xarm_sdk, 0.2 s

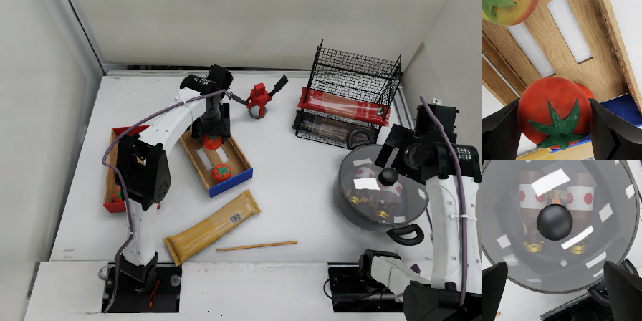R 224 -356 239, 50 -28 -82, -47 -88 1, 87. L 390 125 116, 26 1 -97, 2 -100 0, 56. Camera -155 46 951, 49 -1 -87, 0 -100 1
right.set_servo_cartesian([223.6, -356.3, 238.5, 179.5, -35.1, -28.0])
right.set_gripper_position(842)
left.set_servo_cartesian([389.5, 125.5, 116.1, 180.0, -14.8, 1.3])
left.set_gripper_position(543)

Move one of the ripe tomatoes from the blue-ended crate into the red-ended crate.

right.set_servo_cartesian([223.6, -356.2, 238.4, 179.5, -35.2, -28.1])
right.set_gripper_position(848)
left.set_servo_cartesian([387.8, 141.2, 124.6, 179.7, -14.3, 8.5])
left.set_gripper_position(491)
